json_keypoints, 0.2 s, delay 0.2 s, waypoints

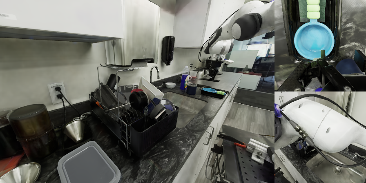R 290 -693 170, 2 -1 -100, 26 97 0, 56. Camera 305 480 402, 54 -77 -34, -82 -58 -1
{"arm": {"points": [287.5, -692.1, 289.7, 280.4, -729.6, 169.8, 299.8, -656.5, 169.7]}}

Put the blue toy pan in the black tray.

{"arm": {"points": [287.9, -691.0, 291.9, 278.2, -727.1, 171.8, 298.2, -654.4, 172.0]}}
